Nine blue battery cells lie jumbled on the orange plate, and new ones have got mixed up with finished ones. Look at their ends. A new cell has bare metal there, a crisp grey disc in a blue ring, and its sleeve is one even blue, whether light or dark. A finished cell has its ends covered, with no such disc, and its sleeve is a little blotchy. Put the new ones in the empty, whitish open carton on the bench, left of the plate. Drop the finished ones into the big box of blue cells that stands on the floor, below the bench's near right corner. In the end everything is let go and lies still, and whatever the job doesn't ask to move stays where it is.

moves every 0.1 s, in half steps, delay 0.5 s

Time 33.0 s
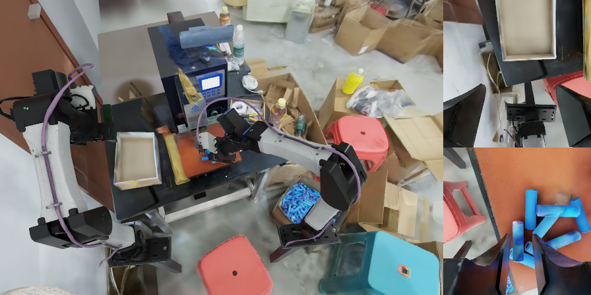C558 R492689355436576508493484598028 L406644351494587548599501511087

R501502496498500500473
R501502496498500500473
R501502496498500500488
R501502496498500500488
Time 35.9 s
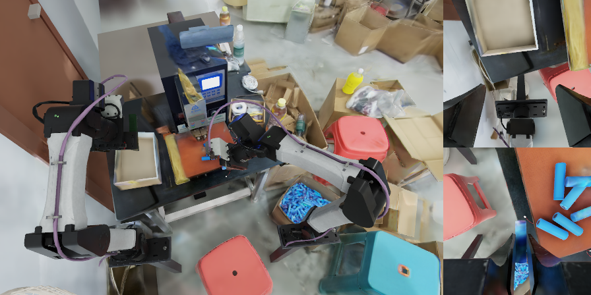C558 R505684343437577506496489599013 L425651347498589545600501502087

R580518535511534496490 L550508497511502505489
R581518539513534497490 L550510497511502505493
R578518544515534495490 L550510497512502503489
R578518546517534496490 L550510497512500503493
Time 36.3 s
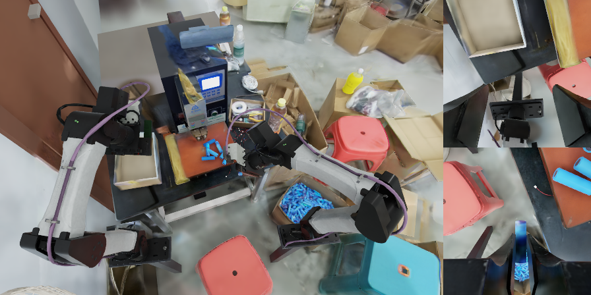C558 R519691342441580511509493599013 L435655345499589545600504495077

R577518548517532496490 L551508499512500503489
R579520551518532494490 L551510499510500502492
R581520551518530492490 L553514502510502502488
R581522551520528492490 L552520504507502504493
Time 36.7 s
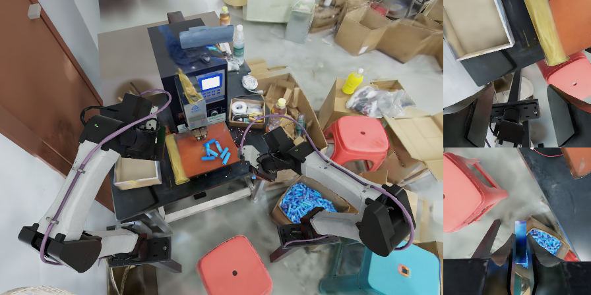C558 R532699342446583516525497597013 L445659343500589546599506488063

R583522550521526490490 L556524507505502505489
R585522550521524488490 L555524509505502505493
R585522552521524488490 L555526509505502505489
R586524553520524486490 L558524507507502504493
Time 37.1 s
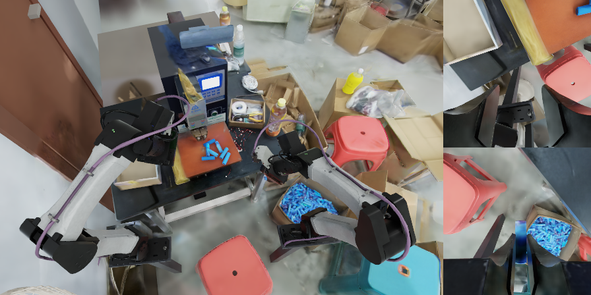C558 R544706344452585523543500590013 L454660341503588548598507483049

R587530549516524485490 L557524509507504504490
R590530547514524485490 L559526509507504506493
R594530548514524483490 L558526513507504506500
R596530548515524481490 L560524514507504506500
